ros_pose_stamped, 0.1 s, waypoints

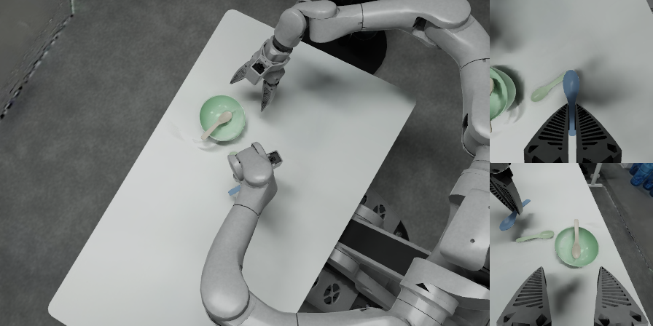R 575 -170 143, 17 41 -90, 98 -16 11, 118. L 428 58 93, 0 0 -100, -87 49 0, 13. Camera 328 227 1366, 11 -17 -98, -84 -54 0
right_pose: {position: {x: 0.5755, y: -0.1700, z: 0.1434}, orientation: {x: -0.733, y: -0.641, z: -0.202, w: 0.100}}
right_gripper: {position: 0.1181}
left_pose: {position: {x: 0.4281, y: 0.0576, z: 0.0931}, orientation: {x: -0.505, y: 0.863, z: -0.001, w: 0.002}}
left_gripper: {position: 0.0126}

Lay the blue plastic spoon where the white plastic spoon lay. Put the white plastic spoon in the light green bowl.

right_pose: {position: {x: 0.5510, y: -0.2327, z: 0.1601}, orientation: {x: -0.735, y: -0.640, z: -0.199, w: 0.100}}
right_gripper: {position: 0.1200}
left_pose: {position: {x: 0.4444, y: -0.0128, z: 0.0889}, orientation: {x: -0.500, y: 0.866, z: 0.000, w: 0.002}}
left_gripper: {position: 0.0062}
